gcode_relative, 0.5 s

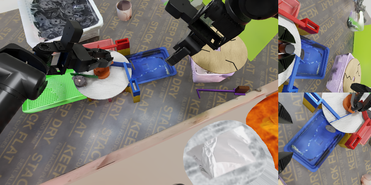R 505 -225 182, 33 26 -91, 61 -79 0, 57. L 607 -16 137, 18 -80 -57, -98 -21 -1, 21. Camera 169 21 705, 41 -15 -90, -34 -94 0

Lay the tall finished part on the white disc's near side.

T1 G91 G1 X0.1 Y-0.7 Z0.1 A0.0 B0.0 C0.0 S57.7
T2 G91 G1 X-14.8 Y1.4 Z-0.2 A0.0 B0.0 C0.0 S0.0
